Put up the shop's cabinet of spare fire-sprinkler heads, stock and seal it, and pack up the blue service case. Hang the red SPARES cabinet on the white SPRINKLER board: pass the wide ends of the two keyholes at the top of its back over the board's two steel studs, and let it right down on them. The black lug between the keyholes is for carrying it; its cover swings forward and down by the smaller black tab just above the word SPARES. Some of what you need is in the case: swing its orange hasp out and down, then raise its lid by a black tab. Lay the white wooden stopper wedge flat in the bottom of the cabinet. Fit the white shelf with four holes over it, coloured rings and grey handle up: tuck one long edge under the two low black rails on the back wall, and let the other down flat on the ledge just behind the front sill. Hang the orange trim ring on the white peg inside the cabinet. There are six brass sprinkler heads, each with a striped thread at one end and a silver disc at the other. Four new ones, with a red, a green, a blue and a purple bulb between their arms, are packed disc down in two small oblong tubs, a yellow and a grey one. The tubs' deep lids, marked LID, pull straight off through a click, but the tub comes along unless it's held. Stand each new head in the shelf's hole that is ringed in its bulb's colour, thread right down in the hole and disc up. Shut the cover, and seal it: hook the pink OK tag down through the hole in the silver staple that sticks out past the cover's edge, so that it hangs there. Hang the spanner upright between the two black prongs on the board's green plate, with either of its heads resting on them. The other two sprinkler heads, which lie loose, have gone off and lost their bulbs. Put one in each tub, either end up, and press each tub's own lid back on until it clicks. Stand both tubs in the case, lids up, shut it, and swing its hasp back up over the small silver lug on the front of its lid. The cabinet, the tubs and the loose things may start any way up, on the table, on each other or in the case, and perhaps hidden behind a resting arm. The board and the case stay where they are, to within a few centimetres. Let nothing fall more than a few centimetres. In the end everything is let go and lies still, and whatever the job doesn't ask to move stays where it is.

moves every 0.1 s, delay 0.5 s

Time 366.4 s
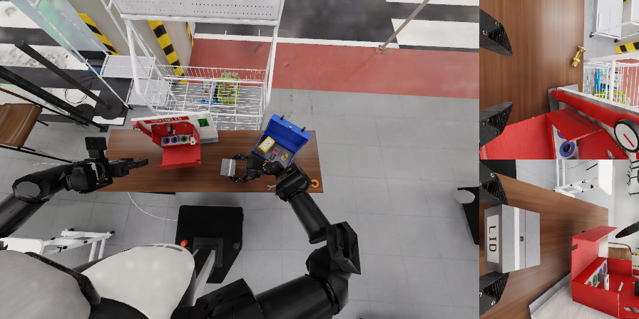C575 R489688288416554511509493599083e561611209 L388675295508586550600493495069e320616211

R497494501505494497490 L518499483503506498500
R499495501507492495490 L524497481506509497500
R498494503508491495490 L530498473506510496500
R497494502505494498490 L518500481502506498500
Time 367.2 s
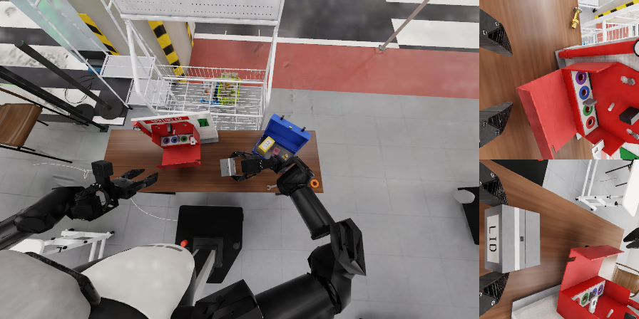C575 R490684288423564505485475596083e562608211 L406672279527576560595489472069e316614201

R496493502509490495490 L536505488507511495500
R497494502508491496490 L532507487505510496500
R497494502508491495490 L529510492505509497500
R497495502509490494490 L534511496506510496500
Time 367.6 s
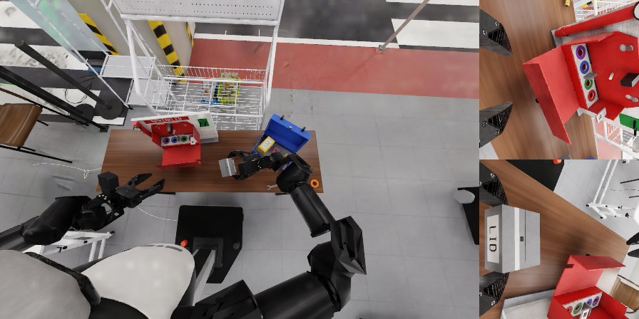C575 R490683289427569504474468591083e561607213 L416673273536570561591487461069e317616198

R496494502508491496490 L530511498505509496500
R497494502507492496490 L529512502505509497500
R497495502508491495490 L530513507506510497500
R496495502509491495490 L531514508506510496500
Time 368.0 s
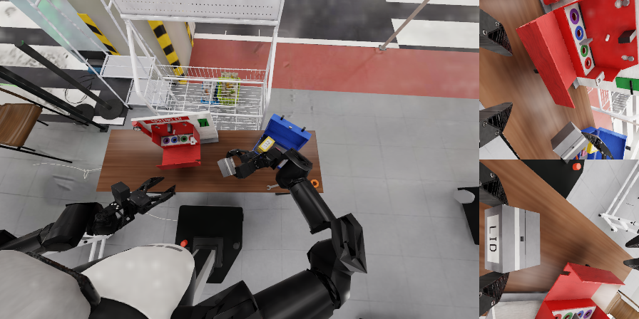C575 R490683289433574503460461583083e561607215 L429674270549561562583488446069e321623196

R496496502508491495490 L529515510506509496500
R497496501508491496490 L530517511505509497500
R497496502508491496490 L529517513505509497500
R497496501505495497490 L517510509504505498500
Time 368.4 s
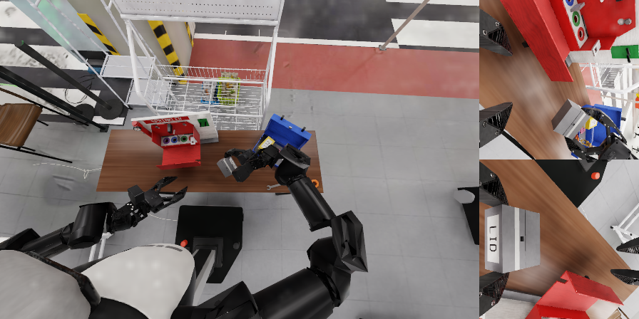C575 R490682290439579503446456572083e561606216 L442679271561553559574489433069e328631196

R496496502505495497490 L516511509504505499500
R498498502507492496490 L526513511505508497500
R497497502508491496490 L529516514506509497500
R496497501505494498490 L516512508504505499500
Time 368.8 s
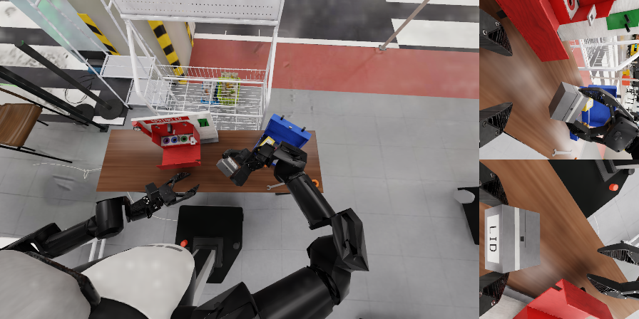C575 R490682290445584505434453559083e561605217 L455685276572544554563491423069e335637200

R496497501505494497490 L517511509504505498500
R497498502507493496490 L523512510505507497500
R496497501506493497490 L521513511504506498500
R497497500505494498490 L516512509503506499500
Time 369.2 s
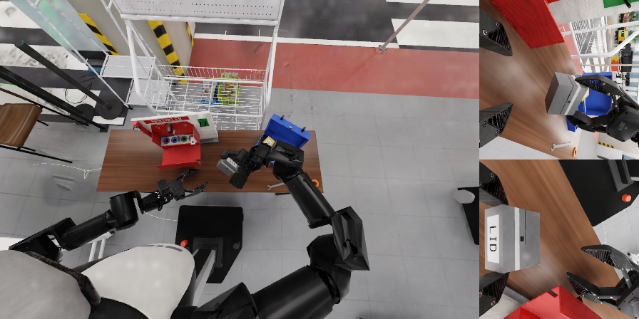C575 R490682291450586507427453550083e561605218 L463689279577538551556495418069e341641204

R497497501503497499490 L510507506502504499500
R497499501506493496490 L503503503
R499500503511488492490
R495499502512486493490
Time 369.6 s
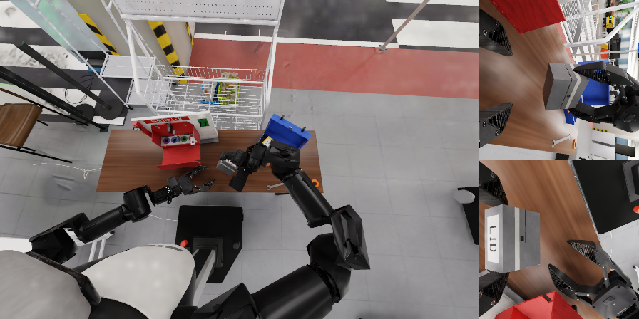C575 R489682291454588510420454539083e560604218 L472693283583532546549498413069e349645208

R494500501511486493490
R495501501511487492490
R495502501512487492490
R495503500512486493490
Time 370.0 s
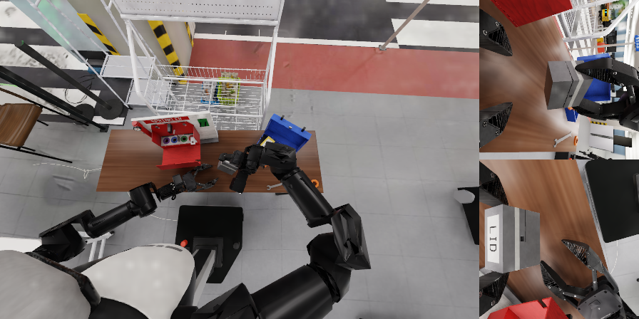C575 R490682292460591514413458524083e560604219 L475696285585530543545499411069e353646211

R496504499511486492490
R498504498510487492490
R496504498511486492490
R497505499511486492490
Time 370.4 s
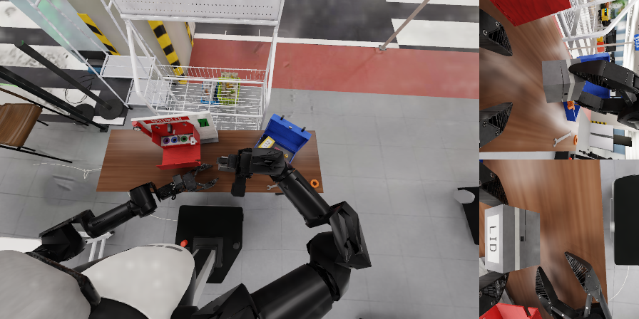C575 R489683294467592522406466503083e560604219 L475696285585530543545500411069e353646211

R497505498510487492490
R498505499511487492490
R497505498511486492490
R497503496505492496490
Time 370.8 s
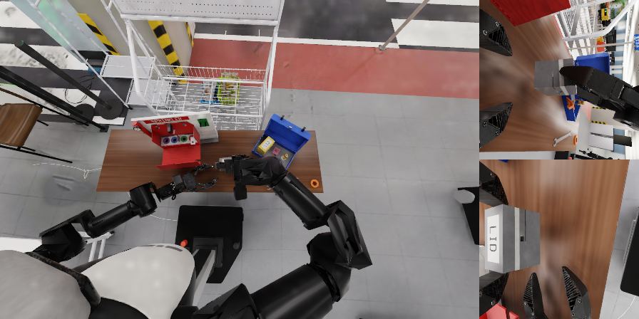C575 R489685295474590534405482476083e560604219 L475696285585530543545500411069e353646211

R497501495
hold
hold
hold
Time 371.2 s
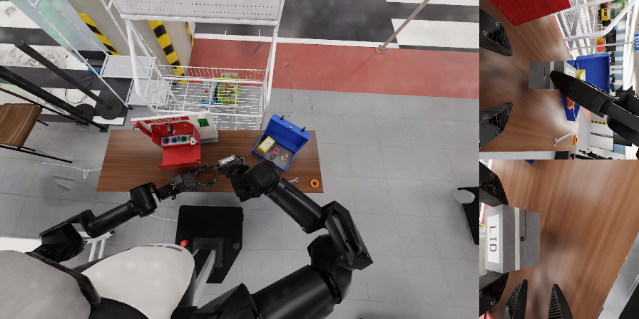C575 R489687296478587544409497459083e561604218 L475696285585530543545500411069e353646211

R500506498
R500511498
R500513498500501499490
R499510498
R499508498
R500507500
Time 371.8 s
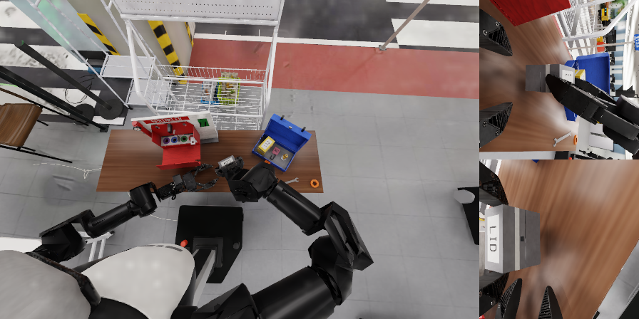C575 R488688295477587545411500455083e561604217 L475696285585530543545500411069e353646211

R499507500
R498508500
R498506499
R498502499
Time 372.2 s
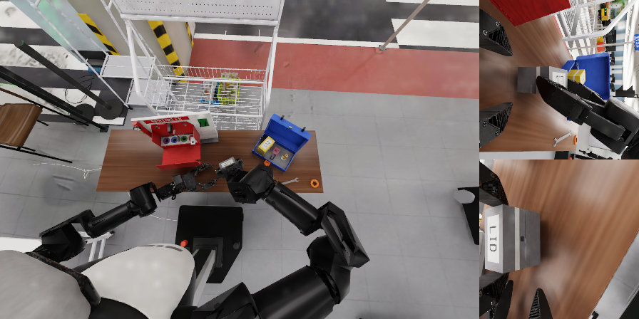C575 R489692294479587545411501455083e560606217 L475696285585530543545500411069e353646211

hold
hold
hold
L509504504501500501500
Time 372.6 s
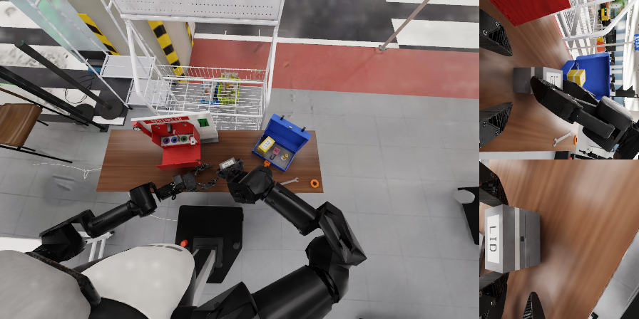C575 R489695294479587545410501455083e560607217 L475696285585530543545500411069e353646211

L515507507
L515507507
L510508506
L509506505
L505504503
L504503502
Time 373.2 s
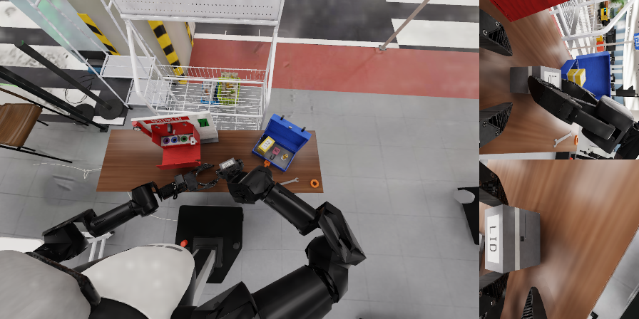C575 R488695294479587545410501455083e560607217 L479697286585530543545501410069e356647212

L504503503
L506503503
L505503504
L505503503
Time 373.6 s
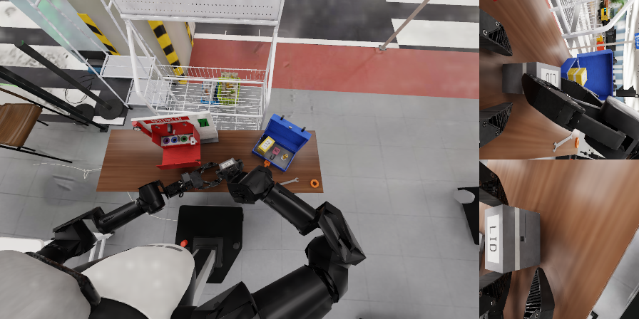C575 R488695294478587545410501455083e560607217 L483699288585530543545501411069e361648214

L503502502
L501502501500500501460
L500501501500500501460
L500500501500500500460
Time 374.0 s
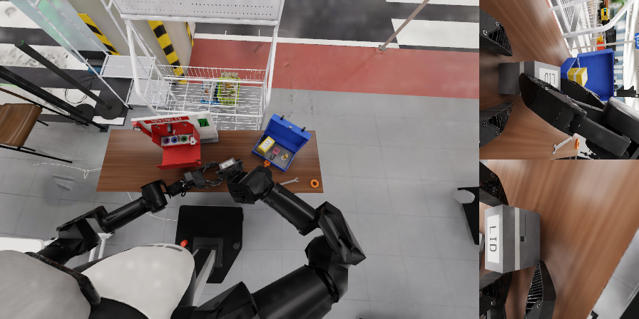C575 R488695294478587545411501455083e560607217 L485700289585530543545501411069e363649215

L500500500500500500460
L500500500500500500460
L500500500500500500460
hold
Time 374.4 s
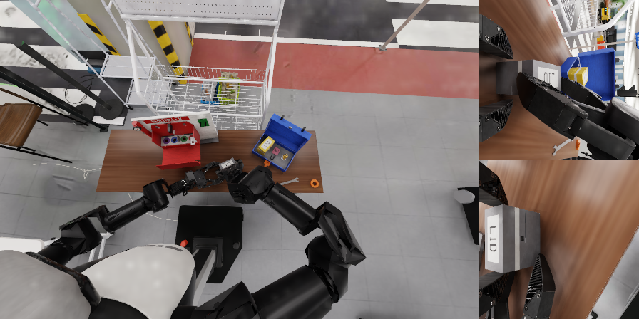C575 R488695294478587545411501455083e560607217 L486700290585531543545501411044e364649216

hold
hold
hold
R500497500
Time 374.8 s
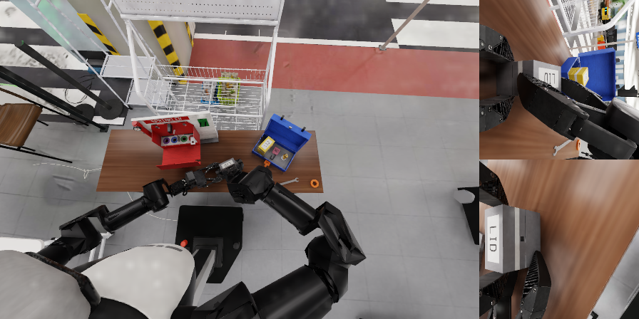C575 R488695294478587545411501455083e560607217 L486700290585531543545501411045e364649216

R500493500
R500484501
R499477501
R501473502
R504471502
R503481503
R503494503
R503500500
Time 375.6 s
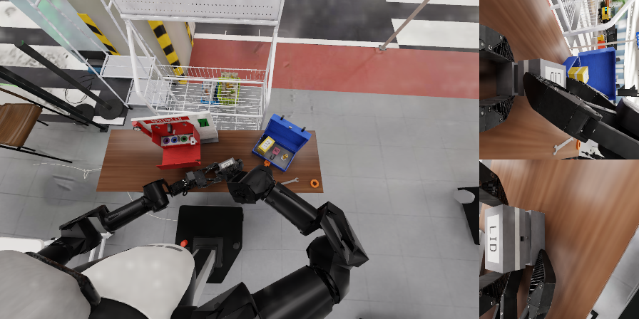C575 R487690294478587544411500455083e561605217 L486700289585531543545501410045e364649216

R502500500
R502500500
R502500500
hold
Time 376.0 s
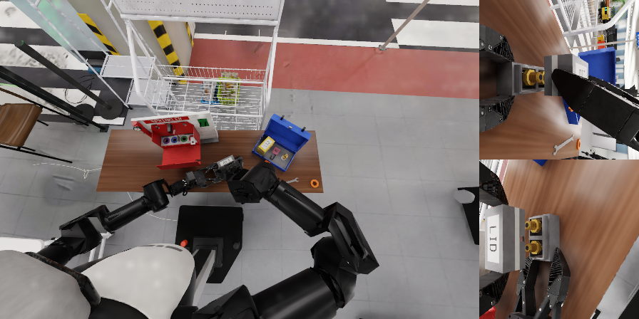C575 R488682294478587545411500455083e562602217 L486700289585531543545501410045e364649216

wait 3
R505494513500504500490 L500500500500500500518
R509488526500508500490 L500500500500500500518
R508483535501510500490 L500500500500500500516
R504488524501506501490 L500501499500500500507
R504499524501506501490 L493497496
R508509529500509500490 L486493492
R508511533500510500490 L482492490
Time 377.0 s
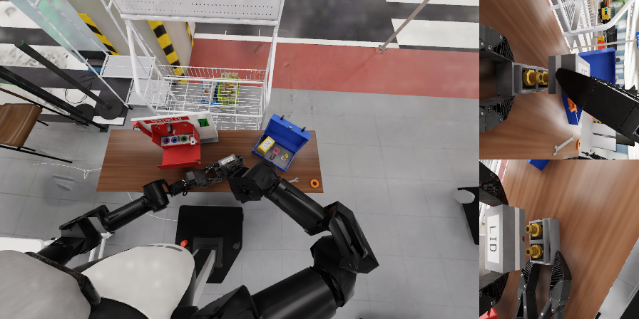C575 R490681299481587545408501461083e561602219 L486700290585531543545501411054e364649216

R504507520500506500490 L491494493
R502513516500505501490 L491495493
R504523520500506501490 L487492491
R505529521500507500490 L483493490
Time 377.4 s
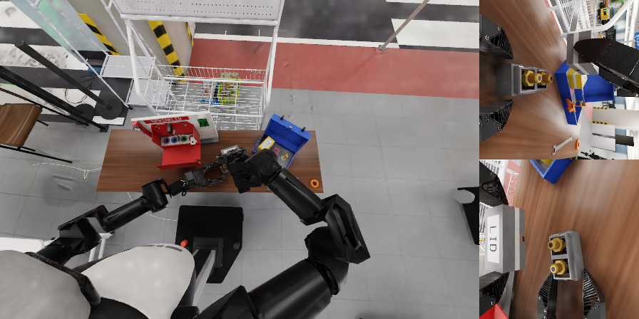C575 R493680310487587548404501472083e558603224 L483699289585531543545502411061e362648215

R502520512500504500490 L490494493
R501522509499503501490 L497498496
R503529513500504501490
R502528509499504500490
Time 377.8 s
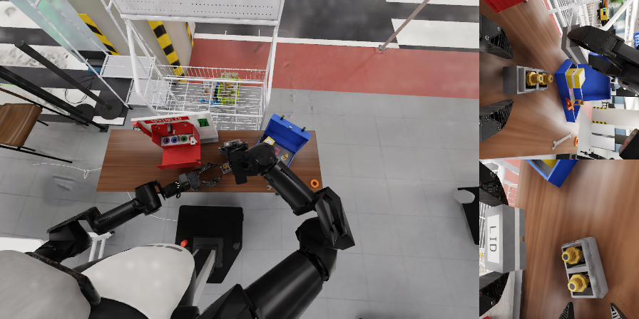C575 R496685319491586550402501481083e553607229 L478696286585531543545502411061e356647213

R499523502
R498520502
R498514499
R498506498
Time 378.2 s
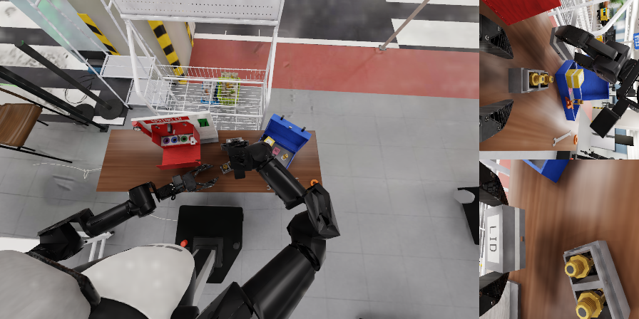C575 R498695326494586551401501487083e549611232 L475694285585531543545502411061e352646212

R498501500500499501514
R498501500500499501514
R500501500500500500512
R500501499500500500507
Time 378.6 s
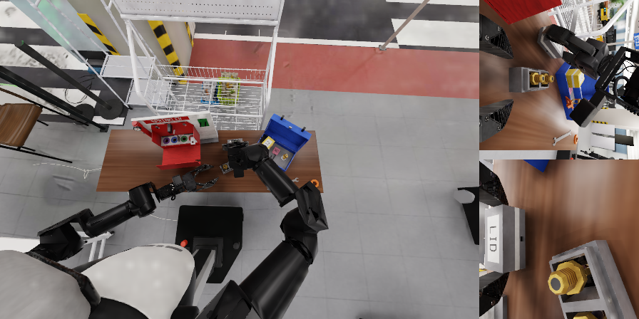C575 R498702326496587549401501489083e546614233 L475694284585531543545501411061e352646212

R499500499
R499500500
hold
hold
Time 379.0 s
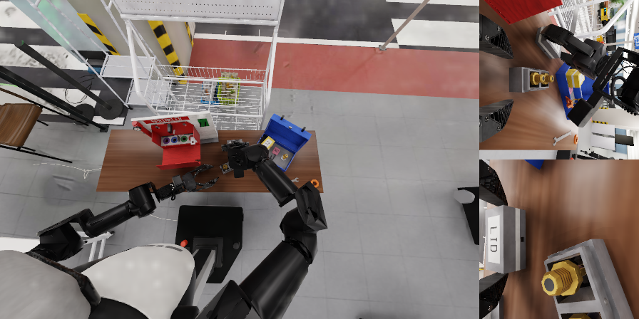C575 R498702327495587549401500489091e546614233 L475694284585531543545501411061e352646212

R500490496
R500482494
R502479496
R502486499
R502489499
R502489497
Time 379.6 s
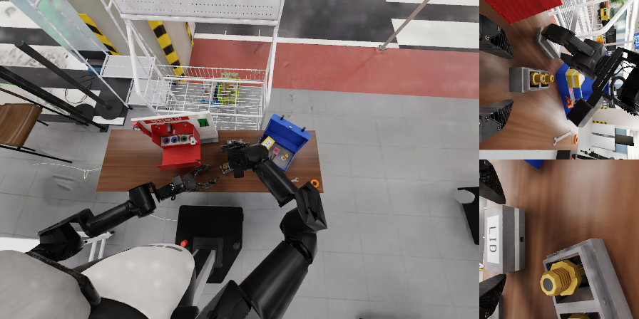C575 R497702325494587549401500489096e546614233 L475694284585531543545501411061e352646212

R501488498
R501490499
R502491499
R502491499
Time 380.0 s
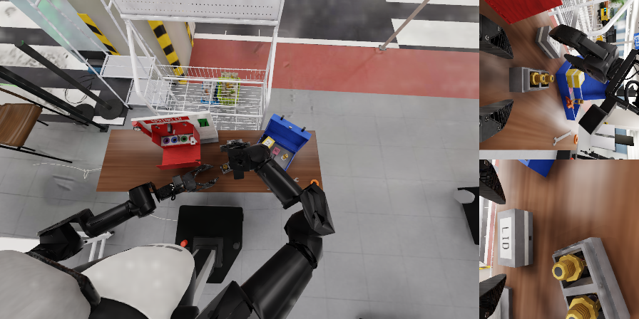C575 R498696323494587549401500488096e549612231 L475694284585531543545501411061e352646212

R502491499
R501492500
R502495501
R502498501
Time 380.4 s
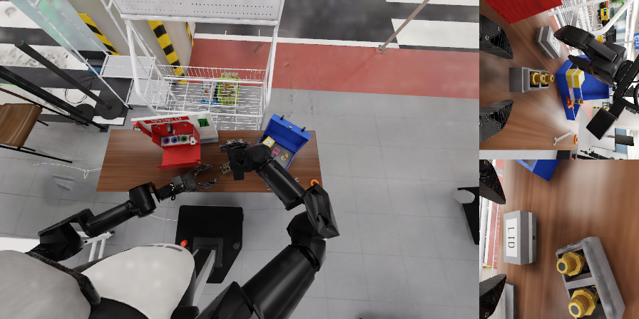C575 R498693322494587549401500488096e550610231 L475694284585531543545501411061e352646212

R502498501
R501498501
R501498501
hold
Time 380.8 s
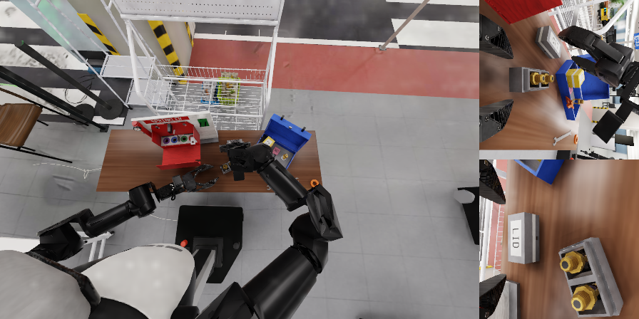C575 R498690322494587549401500488096e551609230 L475694284585531543545501411061e352646212

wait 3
R512482499496507501472
R525463498492514503472
R532452505493516503476
R531454504492516502489
R530461503491516503500
